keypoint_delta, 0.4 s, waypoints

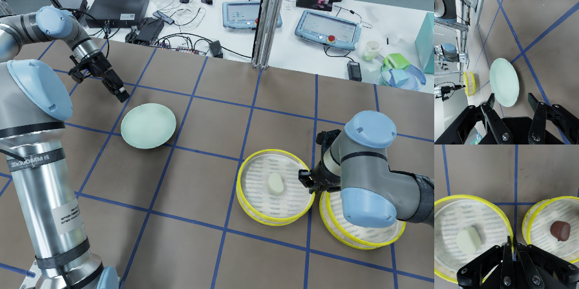R 278 682 246, 0 100 0, 98 0 -22, 9. L -327 710 596, 56 65 -52, -47 76 44, 80. Camera 785, 0 87 50, 100 -1 0

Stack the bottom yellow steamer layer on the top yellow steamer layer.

R517455496509500498492500502 L500500500498503502502497498
